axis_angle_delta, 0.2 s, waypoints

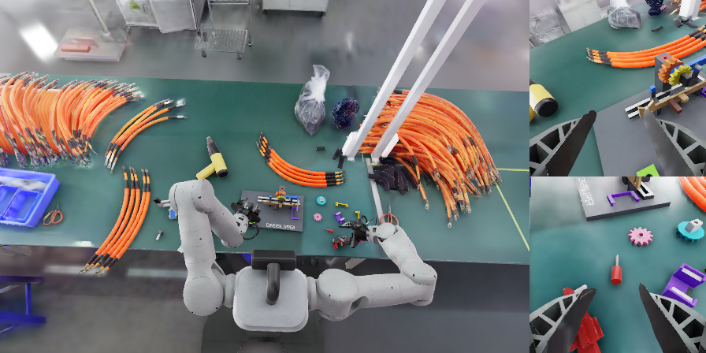R 343 -353 44, 26 65 -71, 93 -37 0, 54. L 432 91 168, 79 -22 -57, -41 -88 -22, 58. Camera -104 26 1395, 48 0 -88, 3 -100 1

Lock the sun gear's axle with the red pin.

right position: 0.1 0.3 -0.3; gripper: 4.8
left rotation: 0.68 0.54 0.49 0.1; gripper: 5.9
